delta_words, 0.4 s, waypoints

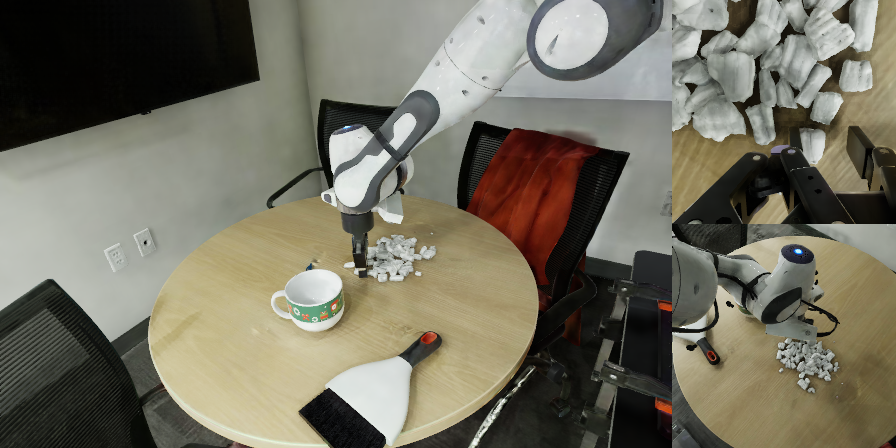R 6 560 783, 2 100 -2, -9 -2 -100, 39. Camera 581, -5 48 87, 99 11 0

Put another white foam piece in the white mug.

R left 5 down 6 away 7 tipaway 1 tipleft 1 open 1
